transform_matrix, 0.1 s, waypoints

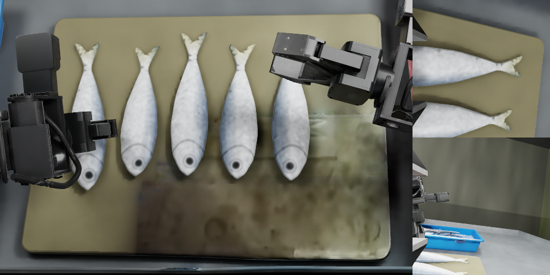R 459 -18 996, 27 96 7, 15 3 -99, 73. L 403 270 863, 35 3 -94, 10 -99 1, 72. Camera 153 -2 1624, 30 11 -95, 3 -99 -10
right matrix: 0.951 0.146 0.273 0.459 -0.279 0.026 0.960 -0.018 0.133 -0.989 0.065 0.996; gripper: 0.073
left matrix: 0.932 0.104 0.347 0.403 0.100 -0.995 0.031 0.270 0.349 0.006 -0.937 0.863; gripper: 0.072

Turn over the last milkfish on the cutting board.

right matrix: 0.951 0.149 0.272 0.459 -0.279 0.023 0.960 -0.018 0.137 -0.989 0.063 0.996
left matrix: 0.934 0.113 0.339 0.400 0.105 -0.994 0.043 0.275 0.341 -0.004 -0.940 0.863; gripper: 0.073
